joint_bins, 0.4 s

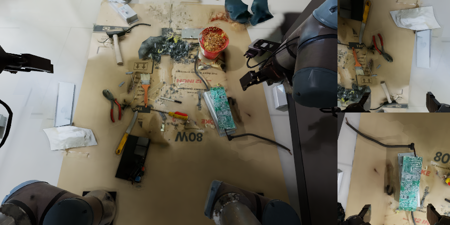R joints 72 -108 115 -104 -87 -29, 420 -285 274, 15 1 -99, -20 98 -2, 87. L joints 73 -125 111 -101 -81 -14, 375 371 420, 46 2 -89, 0 100 2, 88. Camera 100 14 779, 39 1 -92, 1 -100 0

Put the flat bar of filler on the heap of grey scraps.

128 128 128 129 128 128 255 128 128 128 128 128 128 255
